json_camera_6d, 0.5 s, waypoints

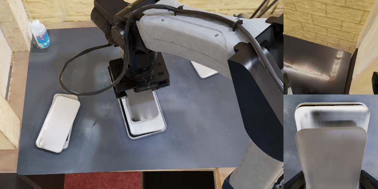R -8 -11 738, -4 41 91, 96 -24 15, 61. L -366 15 426, -31 -49 82, 93 -32 16, 98. Camera 721, 4 -41 -91
{"right": {"position": [-0.008, -0.011, 0.738], "rotation": [-0.280, -0.882, 0.379, 0.959, -0.240, 0.149], "gripper": 0.061}, "left": {"position": [-0.366, 0.015, 0.426], "rotation": [-0.187, -0.811, -0.555, 0.932, -0.324, 0.160], "gripper": 0.098}}

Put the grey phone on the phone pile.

{"right": {"position": [-0.008, -0.006, 0.747], "rotation": [-0.289, -0.875, 0.390, 0.957, -0.248, 0.151], "gripper": 0.055}, "left": {"position": [-0.366, 0.015, 0.426], "rotation": [-0.186, -0.810, -0.556, 0.933, -0.323, 0.160], "gripper": 0.098}}
